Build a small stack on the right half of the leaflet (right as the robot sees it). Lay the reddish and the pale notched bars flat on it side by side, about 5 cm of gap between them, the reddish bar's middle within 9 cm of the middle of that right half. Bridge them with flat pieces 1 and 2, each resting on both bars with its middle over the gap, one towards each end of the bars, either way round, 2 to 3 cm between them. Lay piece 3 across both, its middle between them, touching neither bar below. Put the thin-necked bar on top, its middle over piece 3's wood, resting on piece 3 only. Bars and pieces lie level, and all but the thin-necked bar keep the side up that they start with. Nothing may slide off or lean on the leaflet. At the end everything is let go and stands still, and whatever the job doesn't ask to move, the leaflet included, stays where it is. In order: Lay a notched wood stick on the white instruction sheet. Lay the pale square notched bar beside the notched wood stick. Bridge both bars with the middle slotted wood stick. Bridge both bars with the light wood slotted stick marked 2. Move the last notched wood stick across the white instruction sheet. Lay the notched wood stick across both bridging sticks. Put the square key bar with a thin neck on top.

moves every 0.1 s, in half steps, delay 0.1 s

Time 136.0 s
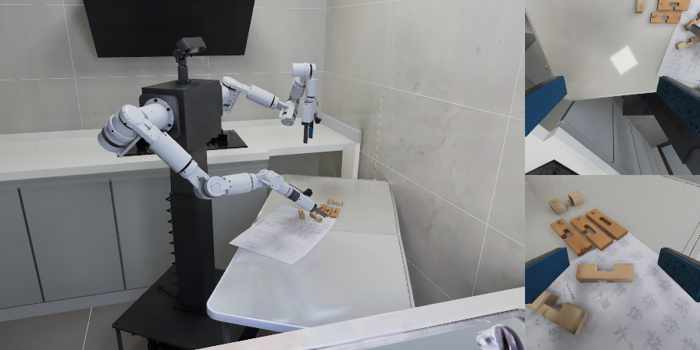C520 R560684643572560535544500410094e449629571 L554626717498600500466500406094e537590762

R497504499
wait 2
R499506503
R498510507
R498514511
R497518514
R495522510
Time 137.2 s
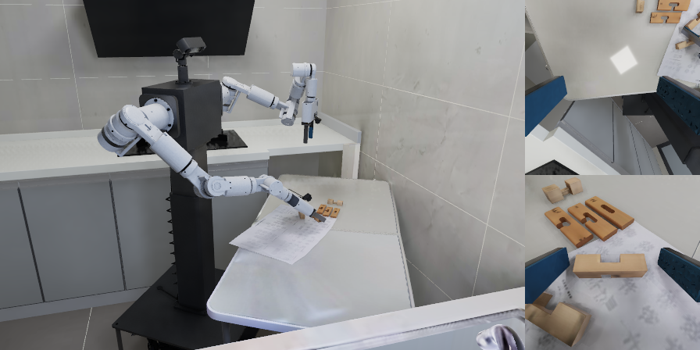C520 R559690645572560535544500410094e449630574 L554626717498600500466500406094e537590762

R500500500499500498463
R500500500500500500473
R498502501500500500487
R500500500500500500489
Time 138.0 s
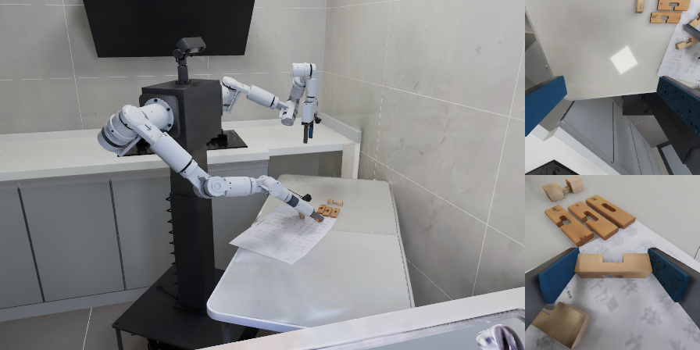C520 R559690646572560535544500410069e449630574 L554626717498600500466500406094e537590762

R496470495500498500490
R490464491
R472468476500492500490
R454478461500486500490
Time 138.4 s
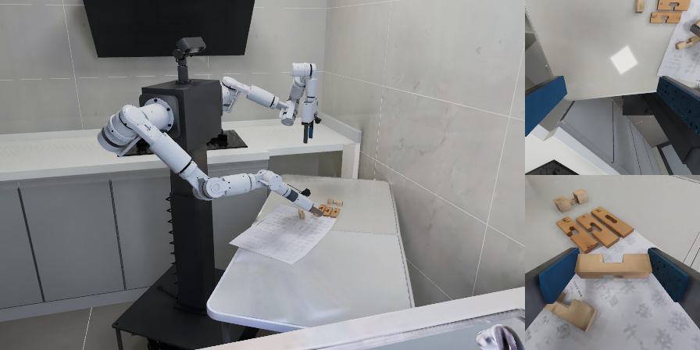C520 R556682644571560538547500412069e447631565 L554626717498600500466500406094e537590762

R432490442500478500490
R414500427500472500490
R402504416498472501490
R396504412498470501490
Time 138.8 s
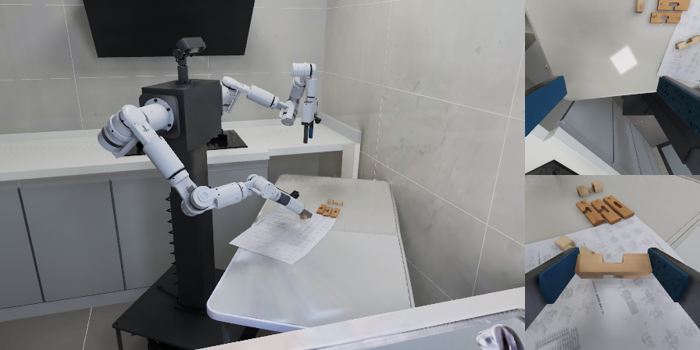C520 R538681630562560551564500423069e440632540 L554626717498600500466500406094e537590762

R397504410500470500490
R397506408501470502490
R407506414499474503490
R419500429501478504490
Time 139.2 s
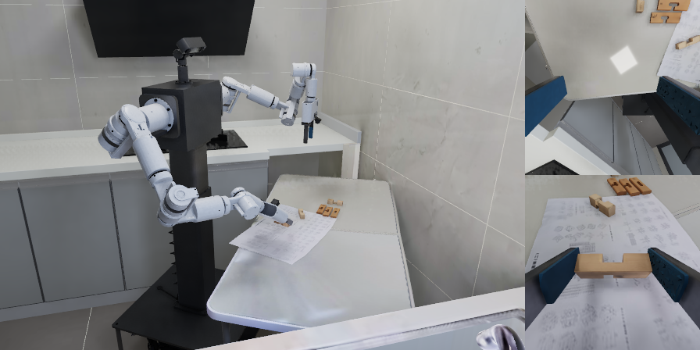C520 R516682611548560563580499440069e429627515 L554626717498600500466500406094e537590762

R438504446501482502490
R456508461501488502490
R474514480501494502490
R490516495
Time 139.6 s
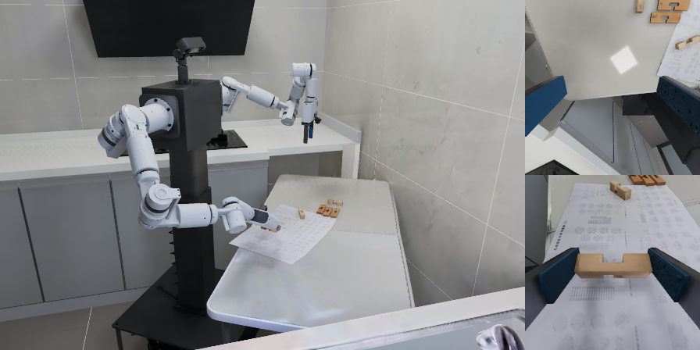C520 R506682603542560569586499448069e421624506 L554626717498600500466500406094e537590762

R496514499
R498512501
R498506501
hold
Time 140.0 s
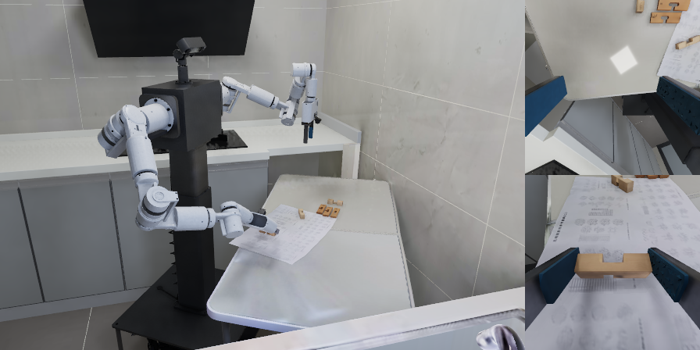C520 R506685603541560568586500448069e419625506 L554626717498600500466500406094e537590762

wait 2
R501506502
R501510502
R501516502
R501520502
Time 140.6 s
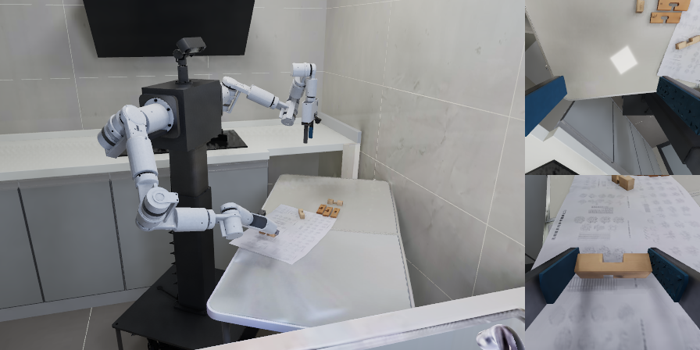C520 R506688603541560568586500449069e419626507 L554626717498600500466500406094e537590762

R499518503
R499512503
R500506500
hold
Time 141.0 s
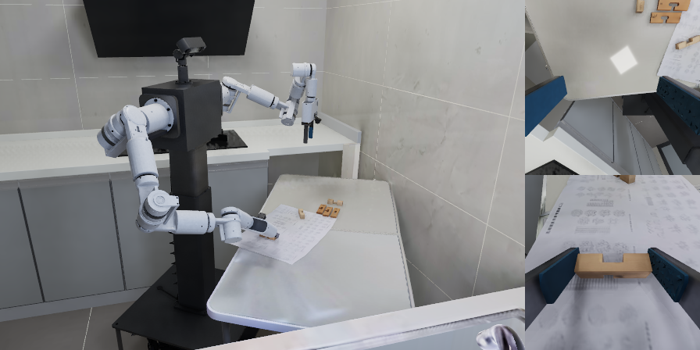C520 R506690603541560568586500449069e419628509 L554626717498600500466500406094e537590762

hold
hold
R500498500498498501521
R500498500498498501521
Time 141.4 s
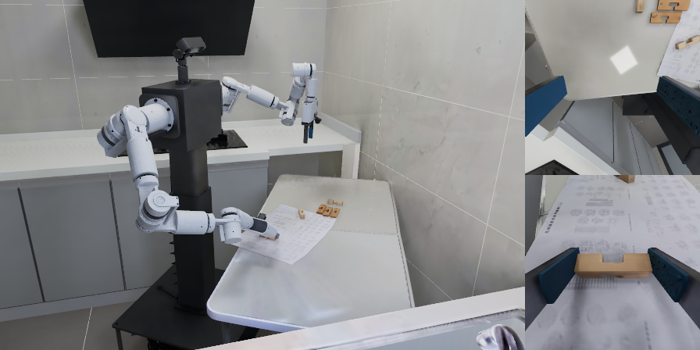C520 R506690603541560569586500449076e419628509 L554626717498600500466500406094e537590762

R500498500500500500513
hold
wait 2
R500492500 L499508492499498498500
R501484502 L498516482
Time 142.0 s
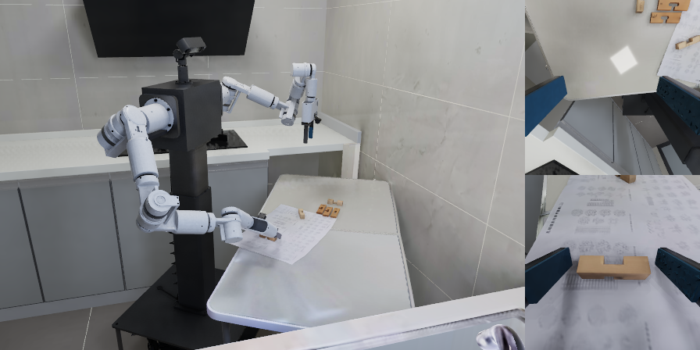C520 R506689604541560569586500449088e419627508 L554626717499600500467500405094e537591762

R501472497498502501500 L493534462498494494500e501502502
R501464496496502501500 L490548444497490491500e499508498
R503466484488508507479 L486566426498488488500
R506470475481516511479 L485580410497486486500
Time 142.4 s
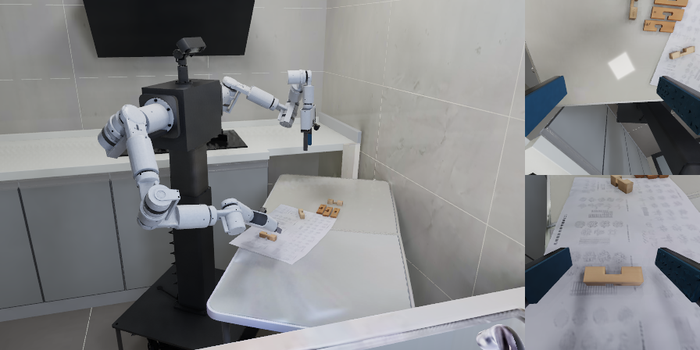C520 R506683602541564565583502445079e423621506 L552636705505600499475500403094e536595759

R512470462472522516472 L481586401497486486500
R510474452466528523480 L480588399497484486500
R512474455469524520486 L482588398498484484500
R510476462475522520493 L481588401498484484500
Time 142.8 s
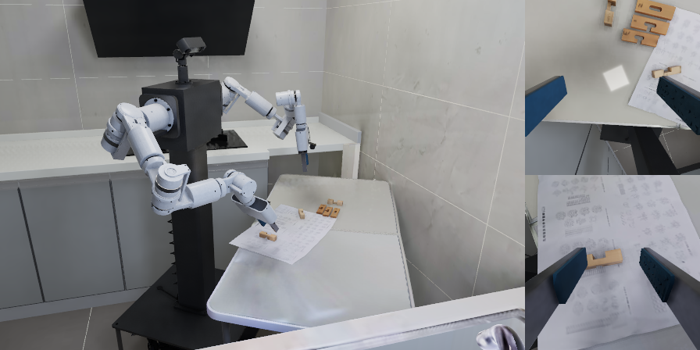C520 R507677593539582541571501430051e434610505 L548655683517598498487500401094e532609743

R506482476484516514500 L480588399498484484500e446578405
R504490488490508508500 L480588399501484485500e434580398
R502496493495504504500 L479580408500486487500
L483568419500488487500
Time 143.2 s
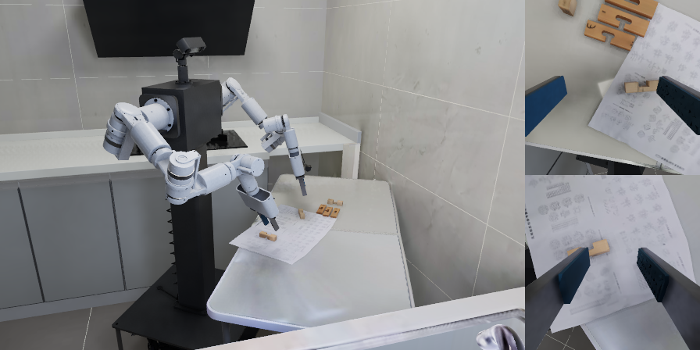C520 R508675590536588531565500424049e441605509 L544674662529596500499500400094e521622725

L487554441500492489500e445538441
L494540460500494494500e444540456
L494532477
L495524491
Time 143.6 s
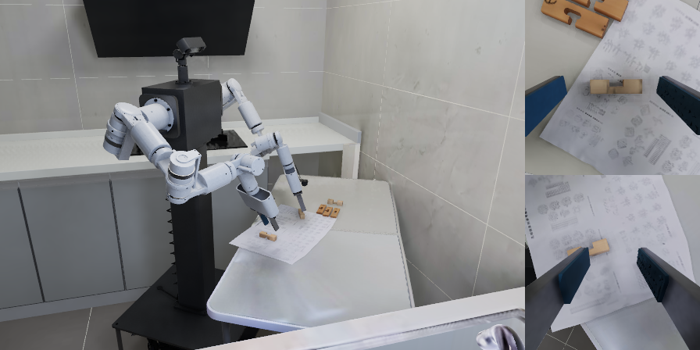C520 R508675590536588530565500424049e441605509 L543684652534594502505500400094e511629715

L497516499e472524493
L500512500e467528491
L497508499
Re503490497
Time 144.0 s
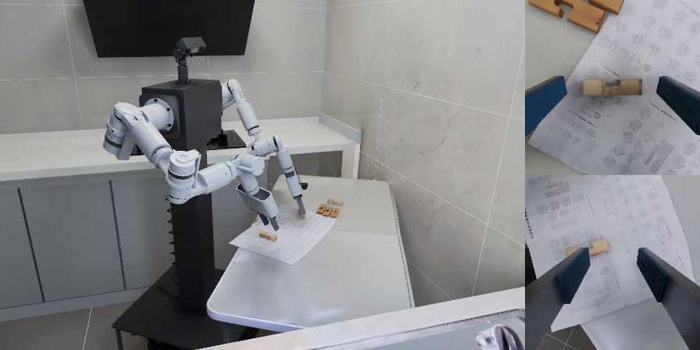C520 R508675590536588530565500424049e441605509 L543686652534594502505500400094e508632714

Re503490497
hold
hold
hold
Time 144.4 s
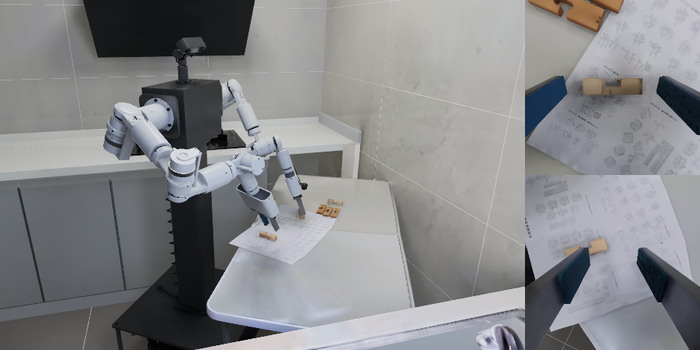C520 R508675589536589530565500424049e441604508 L543686652534594502505500400094e507632714

hold
L500506500
L501510497
L499518498
L500524500e471522498
L500520500e468524494
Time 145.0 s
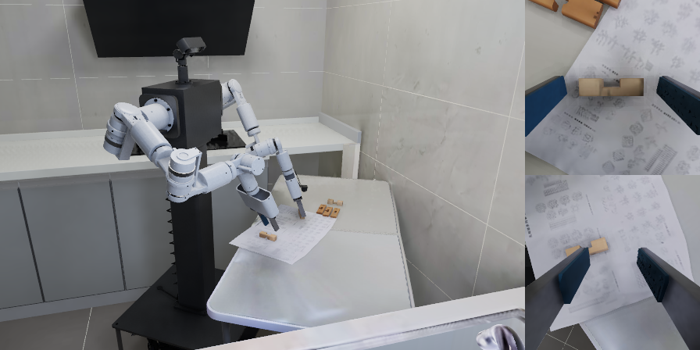C520 R508675589536589530565500424049e441604508 L543689652534594502505500400094e506633714

L497516499
L498508501500500500463
L500500500499500498463
L500500500500500500474
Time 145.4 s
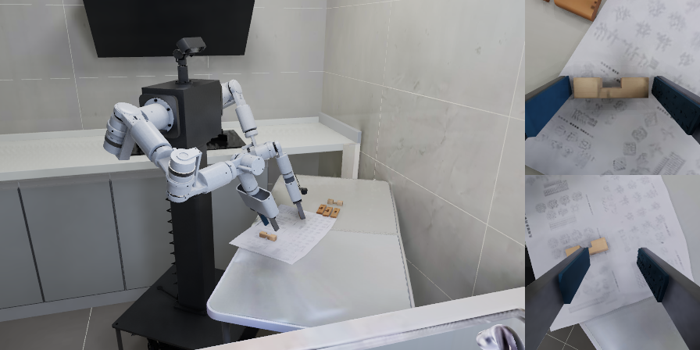C520 R508675589536589530565500424049e441604508 L543691652534594502505500400070e502636713

L500500500500500500487e490504495
L500500500500500500489e490506497
L498502501500500500489
L500500500500500500489
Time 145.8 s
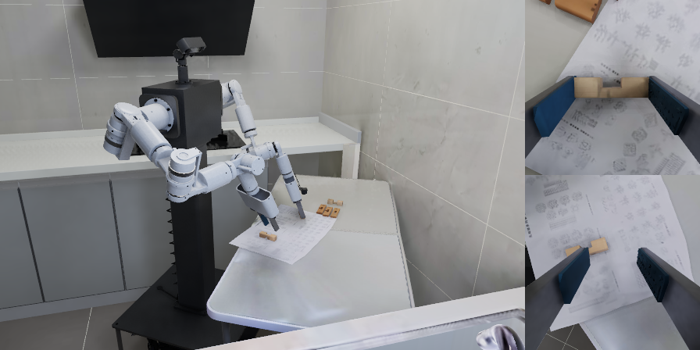C520 R508675589536589530565500424049e441604508 L543691652534594502505500400069e502637713

hold
L500490500
L500482500
L499472498500504500490
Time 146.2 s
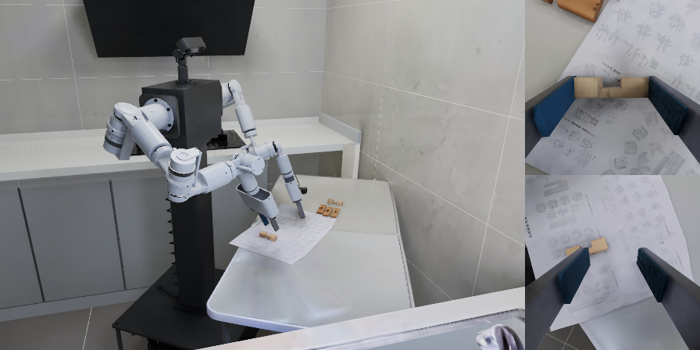C520 R508675589536589530565500424049e441604508 L543689652534594502505500400069e502636713

L499466496500508500490
L491476486500520500490
L486484479500532500490
L479492471500548500490
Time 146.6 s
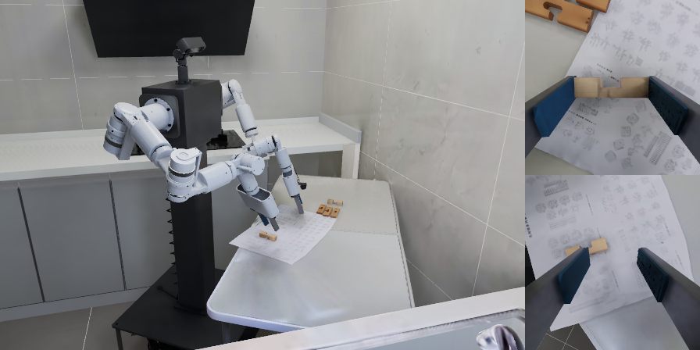C520 R508675589536589530565500424049e441604508 L541684649534594497490500401069e504635713

L472498463500560500490e500510517
L469500460500568500490e497512516
L467500457500572500490
L465500457500572500490
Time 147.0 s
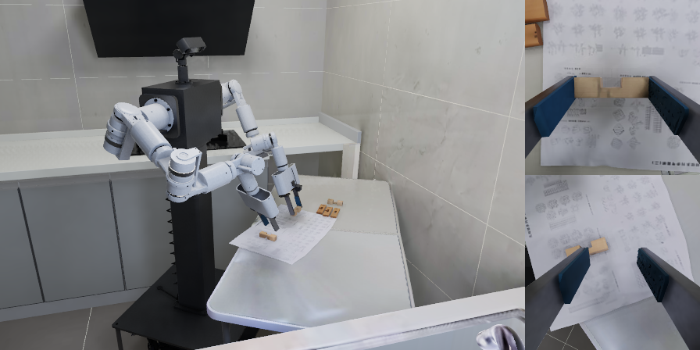C520 R508675589536589530565500424049e441604508 L534684640528594481441501419069e506635717

L465498457500572500490
L467498457500572500490e504496499
L467496457498572501490e496498489
L465498455499570503490
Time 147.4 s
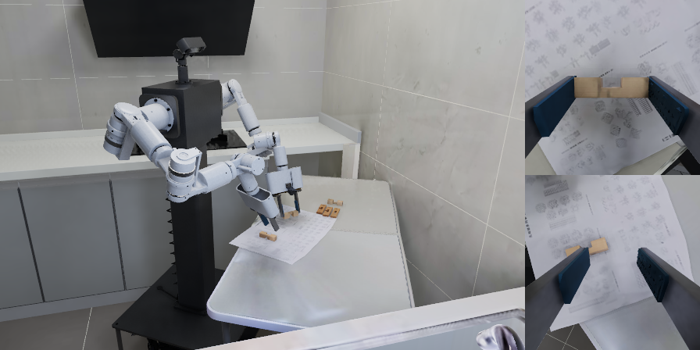C520 R508675589536589530565500424049e441604508 L526684631513594469406501465069e510632718

L465498455501570502490
L467496455500572500490
L467496455498572501490e504468458
L471496460498562501490e494472453
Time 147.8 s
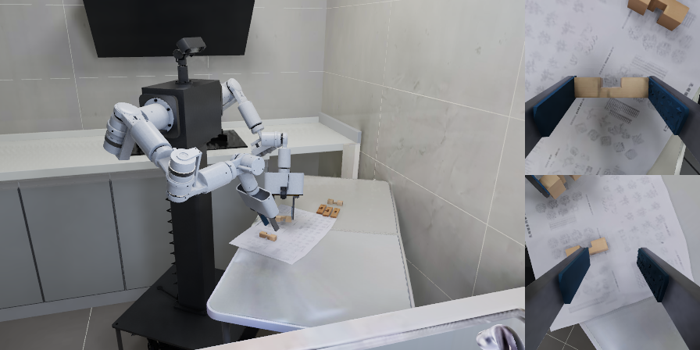C520 R508675589536589530565500424049e441604508 L518684621492594468404501527069e513624712

L470496464499554503490
L478500474501542502490
L486502479500528500490
L491510488500516500490
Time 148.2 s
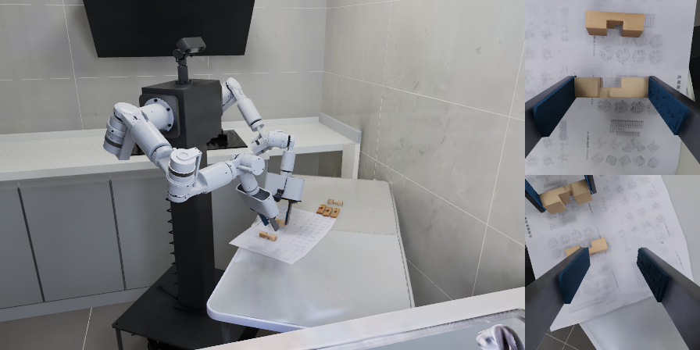C520 R508675589536589530565500424049e441604508 L514684616483594472415500552069e513620705

L496514495
L499512498e486514497
L502510499e486514497
L499506498
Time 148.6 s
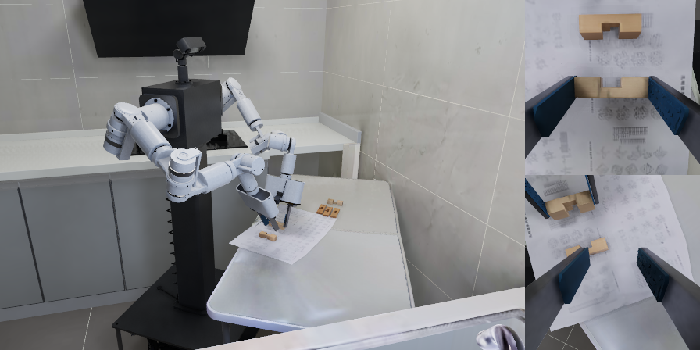C520 R508675589536589530565500424049e441604508 L514686615482594472416499554069e511620703

hold
hold
hold
L500504500
L499508498500498500490
